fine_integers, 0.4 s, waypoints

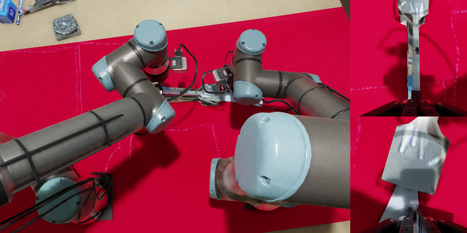R 369 -235 24, 0 0 -100, 97 25 0, 9. L 349 30 117, 0 0 -100, -100 2 0, 1. Camera -14 -5 945, 30 -1 -95, -7 -100 -1
36939,-23535,2367,-19230,-24827,31,869,34909,2952,11720,-21985,22429,84,62

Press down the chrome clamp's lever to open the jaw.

36928,-23451,2293,-19214,-24822,28,0,34904,1951,12444,-21978,22433,82,18
